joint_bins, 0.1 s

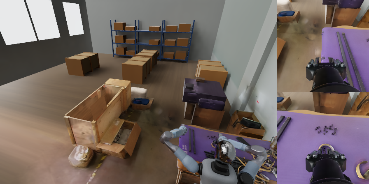R joints -134 -57 88 87 140 -20 42, 679 -145 38, 57 5 -82, 9 -100 1, 22. L joints -66 -34 102 -98 -139 31 -39, 623 311 115, 57 -1 -82, 1 -100 1, 42. Camera -922 442 1565, 84 27 -47, 31 -95 0

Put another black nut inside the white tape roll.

125 122 128 117 127 124 124 54 128 128 128 128 128 128 128 104
